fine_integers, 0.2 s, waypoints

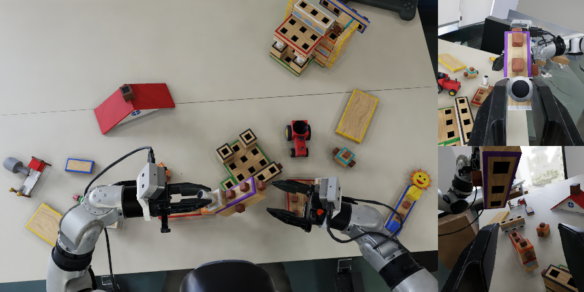R 211 -103 189, 33 94 6, 91 -30 -27, 52. L 212 26 247, 1 -100 -3, -96 -2 27, 18. Camera 69 12 950, 31 -2 -95, -8 -100 0
21071,-10335,18877,-14681,-7628,-12888,5178,21164,2624,24685,13550,-10146,10057,1752

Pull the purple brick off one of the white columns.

20171,-9520,18955,-13790,-7732,-12352,5196,20228,1356,24814,13130,-10130,10243,371
